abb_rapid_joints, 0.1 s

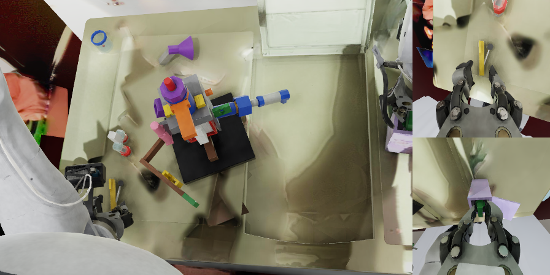R joints -7 -27 -4 -93 4 40 69, 399 -344 113, -1 -1 -100, -15 -99 1, 19. L joints -3 -96 70 -119 -121 14 73, 231 198 20, 50 27 -82, 23 -96 -18, 32. Camera 105 -205 847, 31 25 -92, 11 -97 -23
T_ROB_R: MoveAbsJ [-7.2,-27.5,-4.0,-92.5,4.1,39.9,68.5], vmax, fine, tool0;
T_ROB_R: g_MoveTo 18.6;
T_ROB_L: MoveAbsJ [-3.1,-95.9,69.8,-118.7,-120.8,13.7,73.3], vmax, fine, tool0;
T_ROB_L: g_MoveTo 32.1;

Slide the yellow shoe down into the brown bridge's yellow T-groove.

T_ROB_R: g_MoveTo 15.7;
T_ROB_L: MoveAbsJ [-3.1,-95.9,69.8,-118.7,-120.8,13.6,73.3], vmax, fine, tool0;
T_ROB_L: g_MoveTo 28.8;
